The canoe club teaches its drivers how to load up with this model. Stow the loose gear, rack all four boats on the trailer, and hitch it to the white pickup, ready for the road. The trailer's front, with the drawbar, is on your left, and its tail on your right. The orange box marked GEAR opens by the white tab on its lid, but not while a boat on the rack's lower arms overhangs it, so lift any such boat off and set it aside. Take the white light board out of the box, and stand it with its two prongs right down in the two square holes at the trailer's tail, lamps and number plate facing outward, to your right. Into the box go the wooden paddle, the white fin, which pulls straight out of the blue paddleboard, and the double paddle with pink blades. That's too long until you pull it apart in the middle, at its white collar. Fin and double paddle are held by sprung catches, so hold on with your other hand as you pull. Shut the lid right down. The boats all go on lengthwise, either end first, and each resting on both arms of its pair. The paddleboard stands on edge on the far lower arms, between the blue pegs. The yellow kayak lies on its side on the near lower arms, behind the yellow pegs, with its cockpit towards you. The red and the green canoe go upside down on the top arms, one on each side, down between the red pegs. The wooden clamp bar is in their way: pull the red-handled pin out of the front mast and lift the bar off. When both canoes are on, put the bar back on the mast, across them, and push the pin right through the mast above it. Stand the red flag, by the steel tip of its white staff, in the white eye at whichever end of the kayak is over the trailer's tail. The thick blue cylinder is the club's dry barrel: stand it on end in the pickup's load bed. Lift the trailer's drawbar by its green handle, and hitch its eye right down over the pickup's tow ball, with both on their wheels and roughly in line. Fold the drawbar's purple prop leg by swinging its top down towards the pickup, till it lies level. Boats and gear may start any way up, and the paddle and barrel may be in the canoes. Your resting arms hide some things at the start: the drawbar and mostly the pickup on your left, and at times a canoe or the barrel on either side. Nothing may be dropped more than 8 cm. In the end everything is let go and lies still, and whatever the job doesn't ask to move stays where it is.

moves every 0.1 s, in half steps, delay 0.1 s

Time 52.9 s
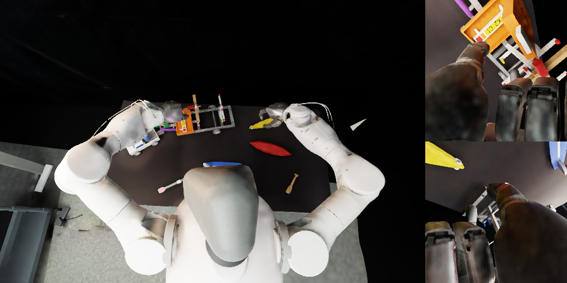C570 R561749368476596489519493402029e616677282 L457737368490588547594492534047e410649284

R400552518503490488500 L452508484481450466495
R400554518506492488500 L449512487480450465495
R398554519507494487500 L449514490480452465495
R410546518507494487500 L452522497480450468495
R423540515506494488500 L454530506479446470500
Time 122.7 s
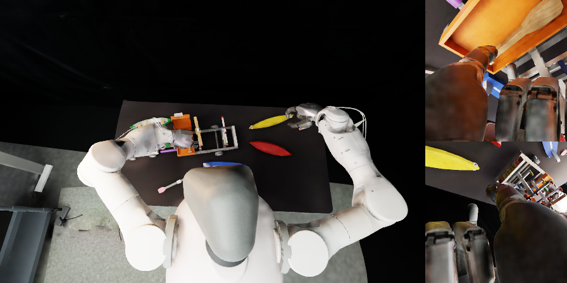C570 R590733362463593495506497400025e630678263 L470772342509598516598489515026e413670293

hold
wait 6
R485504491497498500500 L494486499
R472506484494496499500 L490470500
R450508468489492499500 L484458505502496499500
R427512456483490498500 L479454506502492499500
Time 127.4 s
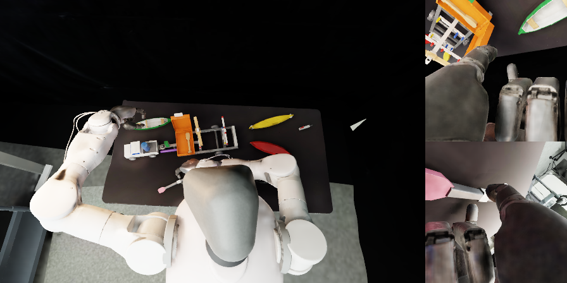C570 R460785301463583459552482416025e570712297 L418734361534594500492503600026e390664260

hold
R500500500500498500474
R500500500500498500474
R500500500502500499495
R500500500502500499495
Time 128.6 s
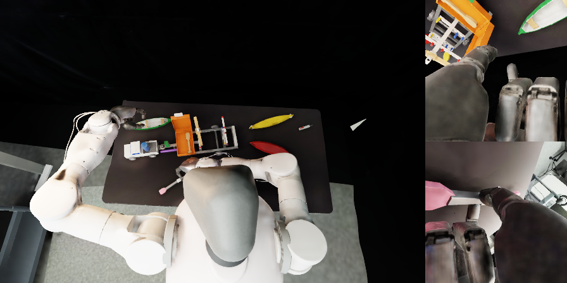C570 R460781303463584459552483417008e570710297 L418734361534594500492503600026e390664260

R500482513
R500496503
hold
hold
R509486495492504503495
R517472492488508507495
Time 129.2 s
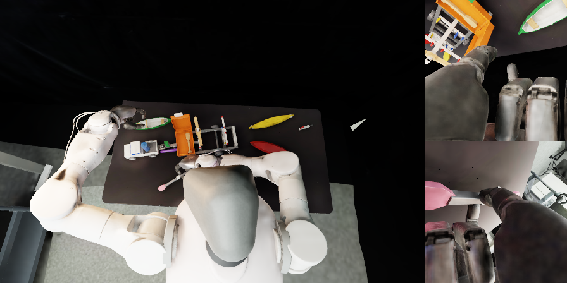C570 R460778305462583459552482416008e572708298 L418734361534594500492503600026e390664260

R535452496478514515495
R550434496468520520495
R572430507463524527495 L516498498502500493500
R584430516461524531495 L533496497502500486500
R593438528464524531495 L563492493503498475500
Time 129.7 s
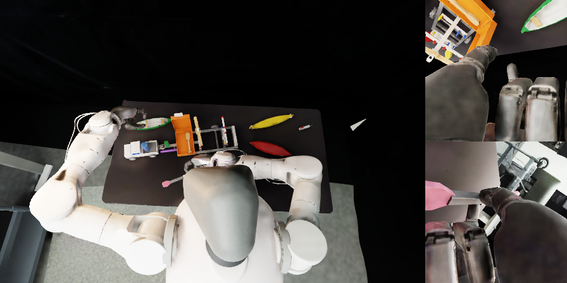C570 R473762304441560446543467416008e592708292 L421734361537593500492503600026e390664260

R597444533469522532495 L590488488505498468500
R598450537474520531495 L603486485504498463500
R599454542475522530495 L612484483503498459500
R594456548477520529495 L613482482501496459500
R592460555478518527495 L615480481499496460500
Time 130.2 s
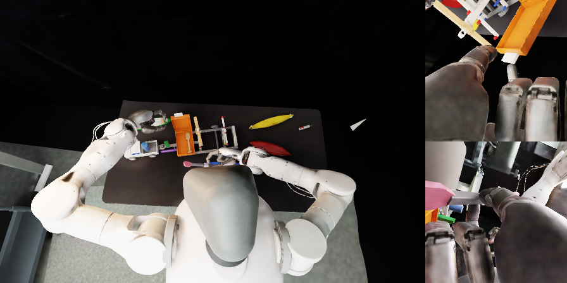C570 R499747314417523449538456419008e615706277 L447730357566575504490503599026e390667260

R589462562478518527495 L615480478498496461500
R588464566480516526495 L615478478496494462500
R584466568481516525495 L614476479493492459500
R584466568483516526495 L612476478492492458500
R575470560487514526495 L613476475489490457500
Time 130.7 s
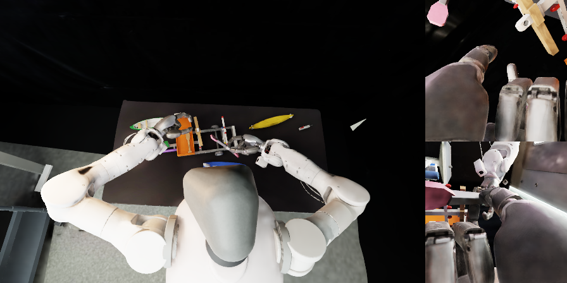C570 R523736331408491461538451422008e621703269 L478723352589544507486512598026e393669269

R566474555489514521495 L613474475488490456500
R547482540492510516495 L614476477484486451500
R530490522496506511495 L614478474481484446500
R513496510 L598486476482484451500
R502498503 L584494480484484457500
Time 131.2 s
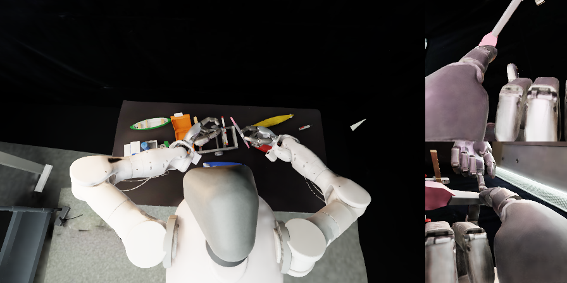C570 R536731342408473471538451422008e622703268 L508716346598501518483533593026e403679284

L556496487488488469500e531588514
L534498491492492481500e518574496
L515502496495496491500
L503502498
hold
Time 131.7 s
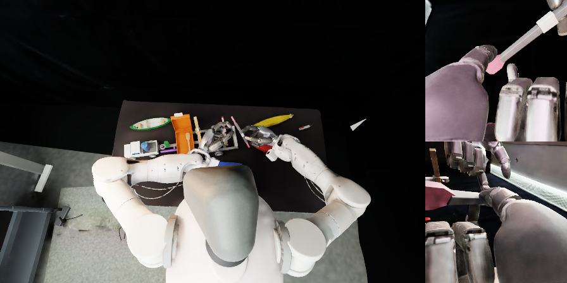C570 R537731342408473472538451422008e622704268 L519716343595482526484544588026e410695288

hold
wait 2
L508498507
L517498512499500498500
L525500516
L528500519497500500500e521526507
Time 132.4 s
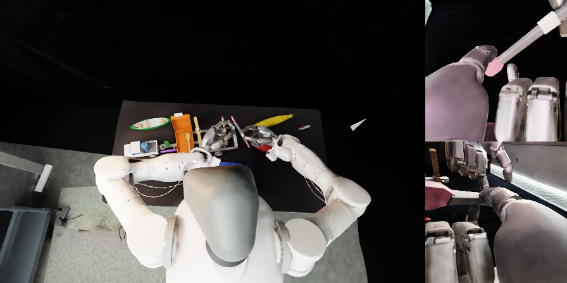C570 R536731342408473472539451422008e622704268 L522716345595481526484544588027e411696289

L524500517496498498500e517528502
L518502514
L511500507
hold
L500500500498500501472
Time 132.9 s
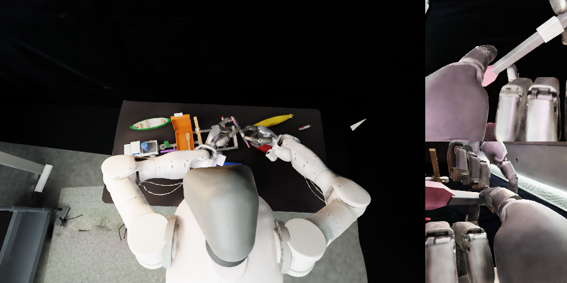C570 R536731342408473472539451422008e622704268 L526716348594481527484546587027e416700291

L500500500498500501472
L500500500500500500493
L500500500500500500493
L500500500500500500493
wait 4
L497496502
L495490504
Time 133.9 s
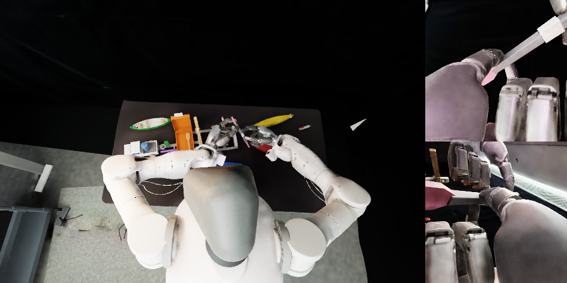C570 R536731342408473471539450422008e622703268 L526715348594481527484546587009e415699291

L492486506
L491482507
L489478509
L489478509e488498491
L494486505e491504492
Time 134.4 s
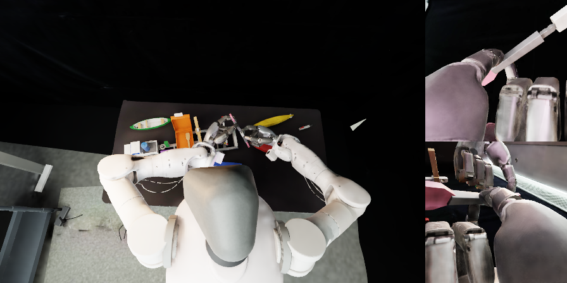C570 R536731343408473471539451422008e622703268 L524711350594481527484546587009e414697290

hold
hold
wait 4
L491500489507506502493
L481502479511512504493
L465506469520520510493
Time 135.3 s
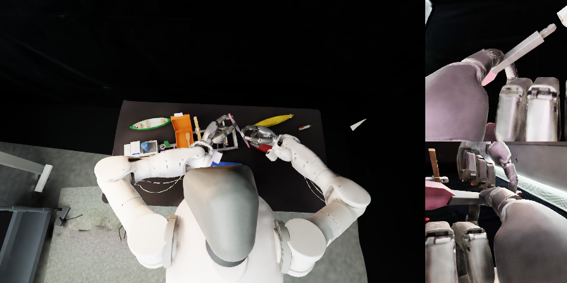C570 R536731342408473471539451422008e622703268 L522710349595482523487543589009e411696288

L454508457527526515493
L443514450532530521493
L437518443537536527493
L435526447537534534493
L437532453538528536493e461474444
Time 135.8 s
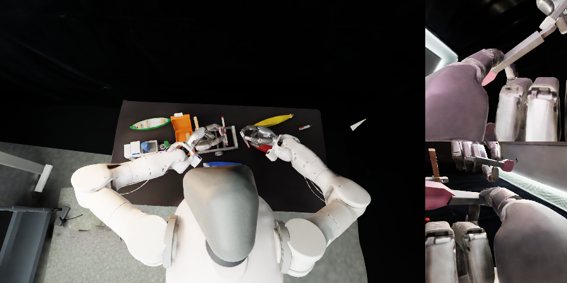C570 R536731342408473471539451422008e622703268 L509714335600499491509515598009e398687277

L440540456537526537493e469484451
L441548460537526540493
L442552469539524540493
L443556473539522540493
L444558480538522539493
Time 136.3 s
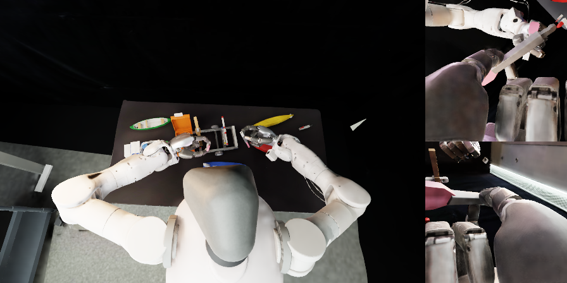C570 R536731342408473471539451422008e622703268 L493727323587543474534487593009e391681266

L445560488537522540493
L445560495538522542493
L446560502538522542493
L448560515538522542493
L451560528538524542493
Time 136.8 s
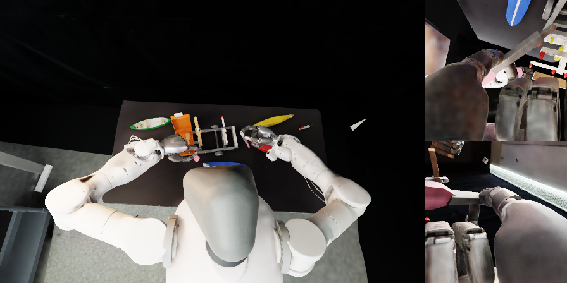C570 R536731342408473471539451422008e622703268 L478744322556581482561475575009e390679263

L455558540535526541493
L457558549532526541493
L462556558532528541493
L464552564531530542493
L469542560525530539493
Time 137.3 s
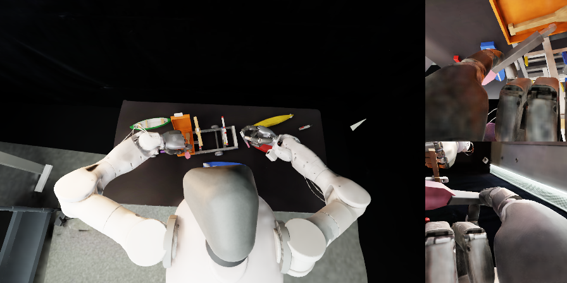C570 R536731342408473471539451422008e622703268 L466761335516599503586485549009e394678272

L472534555520528535493
L481524540513518526493
L490514526508512517493e526476533
L494506512505506509493e517476522
hold
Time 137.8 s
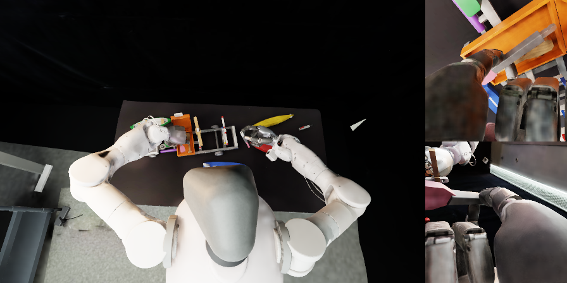C570 R536731342408473471539451422008e622703268 L460768345493598516595502531009e402676283

hold
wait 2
L502508499
L502516499
L500518500
L500516500e516484518
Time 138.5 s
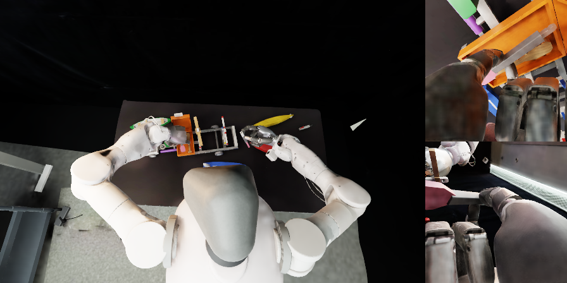C570 R536731342408473471539451422008e622703268 L460770346492598516595502531009e403676284

L500510500500500500520e514482514
L500500503503500500520
L500500500500500500512
hold
hold
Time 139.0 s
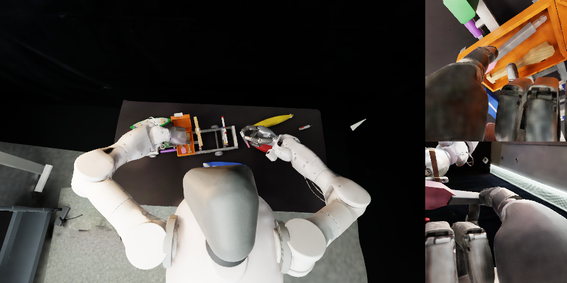C570 R536731342408473471539451422008e622704268 L460772346492598516595502531023e404674286

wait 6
R498496497494500505495 L500486497
R495492494489500511495 L501470494
R491484489477498523495 L504452492504500499500
R489478489466498532495 L504440489e485456478
R486478486461500538495 L509432485510500490500e478456466
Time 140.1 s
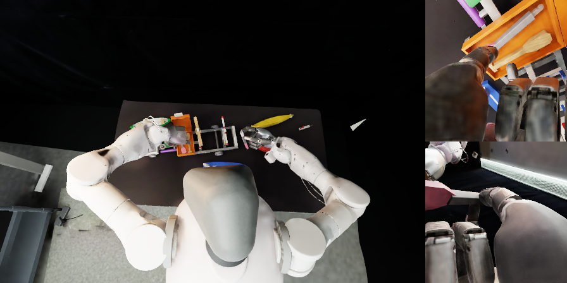C570 R535728341413458476545446429008e622705268 L461764344493598517595502531023e401671282

R486478486458500543495 L519424482517500479500
R486484486455498543495 L528416478517502474500
R486486486457498542495 L536406474519506472500
R486490486457500542495 L550418476516510475500
R486494486455500543495 L564434478511512476500e496484488
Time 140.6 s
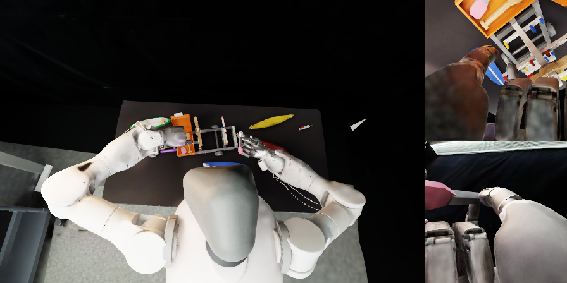C570 R532724338438422502568444453008e621709266 L469742337514594531594478526023e394665270

R485498484455498540495 L581446477507518477500e512478516
R483500485454496539495 L595452476505522478500
R483504485457496536495 L601458474504524479500
R483506485461498531495 L601460474504526479500
R487504490473498521495 L603462472502526480500
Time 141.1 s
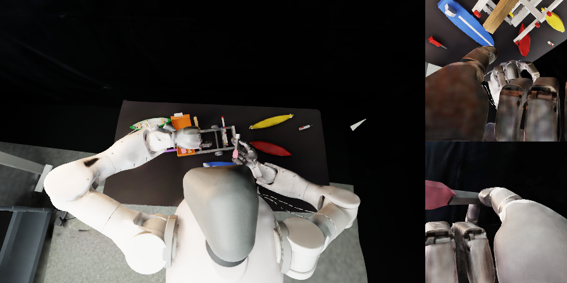C570 R528724334469413538587458475008e619713264 L493728331540586531590457506023e398662275

R491502492484498512495 L603464472501526482500
R496500495492500506495 L591466474500524487500
L581470474500524490500
L559480481501518494500
L537488489500512497500
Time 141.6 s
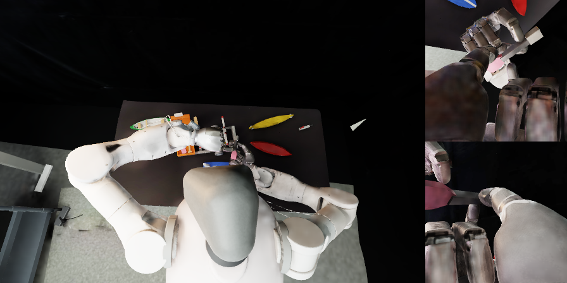C570 R526724332475415547591463480008e619714263 L517719324557580521582445486023e409659288

L516494495
L503500498
hold
hold
L507508502
L512516506
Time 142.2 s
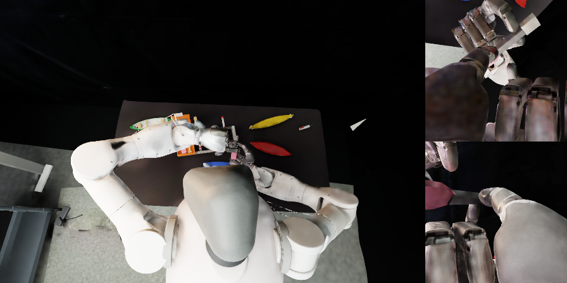C570 R526724332476415547591463480008e619714263 L521718323558579518581444483023e413659291

L518522506502498499500
L521524507
L518522506
L515520506e509524511
L507510502e501520504
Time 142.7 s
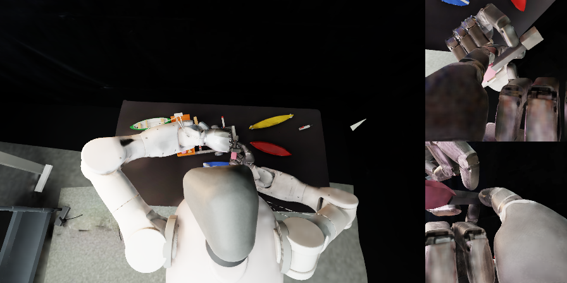C570 R526724332476415547591463480008e619714263 L525724325559579519581444483023e416662294

hold
L500500500500500500475
L500500500500500500475
L500500500500500500493
L500500500500500500493
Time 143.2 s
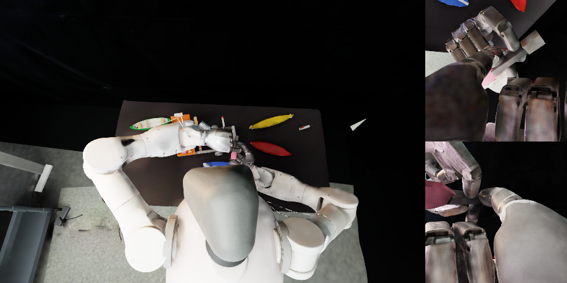C570 R526724332476415547591463480008e619714263 L525725325559579519581444483009e416664295

L500500500500500500493
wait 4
R500500500500500500523
R500500500500500500523
R500500500500500500514
hold
hold
hold
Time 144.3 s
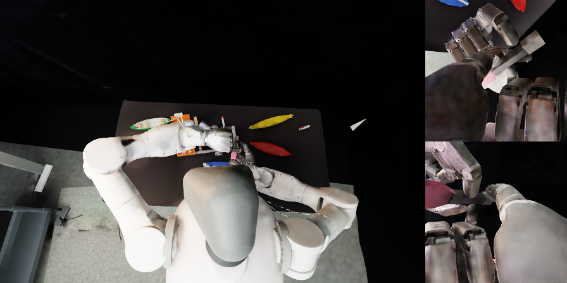C570 R526724332476415547591463480025e619715263 L525725325559579519581444483009e416664295

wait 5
R507512492
R516524485
R522534480
R524538476502498499500
R522520485509498493500 L484500505499496498493
R519500498517498486500 L469502509497492500493
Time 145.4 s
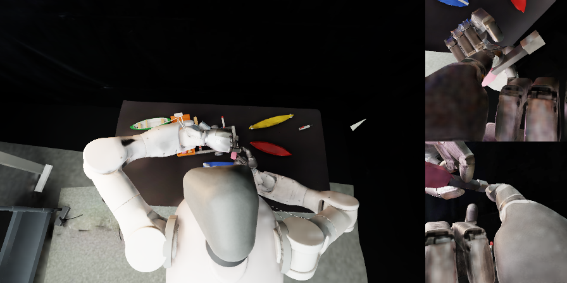C570 R531732328474415545590462481025e620715260 L525725325559579519581444484009e415664294

R525484509530496479500 L441504516496486501493
R528476513539494472500 L417506524496482501493e442516452
R531474516544494465500 L399510531498480504493e436518441
R534474517547494463500 L389514531501478507493
R534476517546494461500 L389518531503480513493
